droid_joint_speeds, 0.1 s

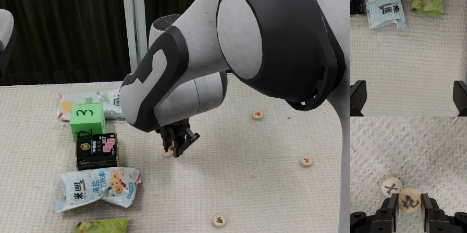R joints 21 22 1 -129 -1 151 23, 503 -45 52, 0 0 -100, -71 -70 0, 22. L joints 1 -40 0 -152 -1 114 45, 340 250 312, 2 -1 -100, -100 -2 -2, 85. Camera -131 -27 800, 70 -3 -72, -4 -100 0

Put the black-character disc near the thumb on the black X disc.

[0.01, 0.07, 0.00, 0.09, 0.00, -0.02, 0.01, 1.00, 0.00, 0.00, 0.00, 0.00, 0.00, 0.00, 0.00, 0.00]
